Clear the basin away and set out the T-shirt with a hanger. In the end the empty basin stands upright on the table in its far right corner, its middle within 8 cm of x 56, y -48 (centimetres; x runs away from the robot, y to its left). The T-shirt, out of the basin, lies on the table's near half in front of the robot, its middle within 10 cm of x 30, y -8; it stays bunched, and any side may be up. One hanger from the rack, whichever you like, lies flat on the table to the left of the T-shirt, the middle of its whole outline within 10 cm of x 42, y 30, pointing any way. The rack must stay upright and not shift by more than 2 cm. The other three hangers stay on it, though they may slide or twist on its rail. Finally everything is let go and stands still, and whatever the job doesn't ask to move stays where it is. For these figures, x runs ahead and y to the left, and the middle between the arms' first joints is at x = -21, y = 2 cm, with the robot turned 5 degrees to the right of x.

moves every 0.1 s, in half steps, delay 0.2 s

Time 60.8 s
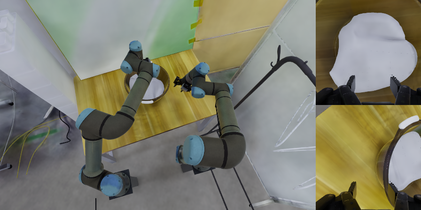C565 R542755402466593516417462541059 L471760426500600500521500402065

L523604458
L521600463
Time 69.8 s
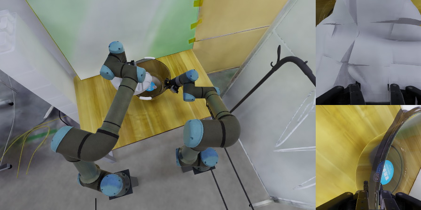C565 R520771415450583525426444537017 L450734403500600500518500402041

R577500545500550500490
R594500556500562500490
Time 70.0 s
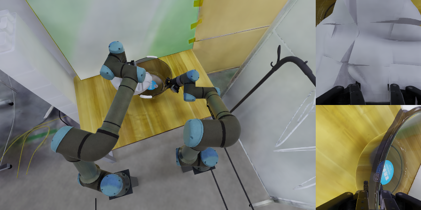C565 R524771417453583530429444544017 L450734403500600500518500402041

R597500557500564500490
R599502558498566501490
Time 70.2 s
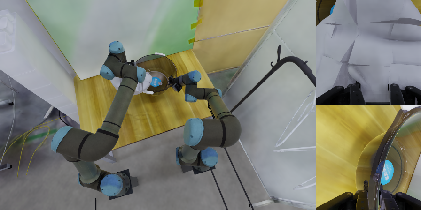C565 R532771422459583538439444556017 L450734403500600500518500402041

R599502558498566501490
R601502558500566500490 L515516488
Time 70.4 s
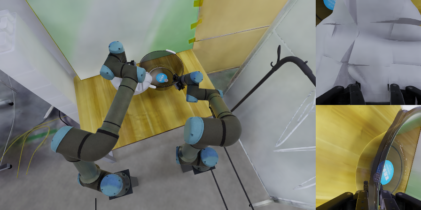C565 R541770427468583546452444567017 L450734403500600500518500402041

R602498560502566499490 L530530477
R593512554500560500490 L561562455
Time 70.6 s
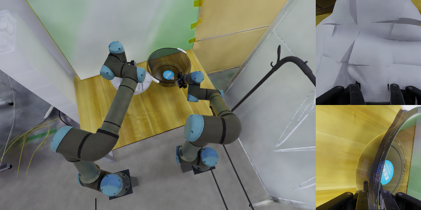C565 R550771432478583551467444576017 L451735402500600500518500402041

R583524549501554502490 L578578445498498501490
R549542530496532499490 L593596433
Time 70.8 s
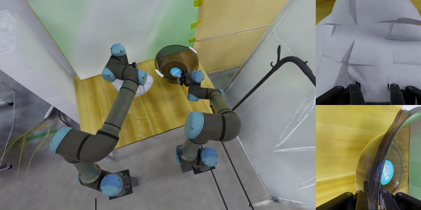C565 R558771437488583555483444581017 L455739399500600501518500402041

R524550513491514499490 L595596433
R503546501484500497490 L591604432
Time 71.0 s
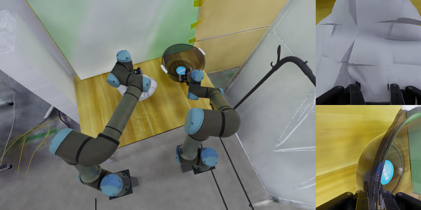C565 R564774441495583556495444583016 L463748393500600500519500402041

R502536499482500498490 L586606436
R502518499487500498538 L569618448
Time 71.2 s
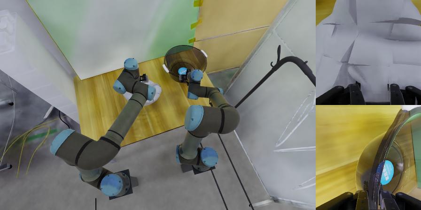C565 R564779441496585552494448585016 L472757387500600500519500402041

R502510499494500500539 L554624462
R502504499498500501539 L529628479
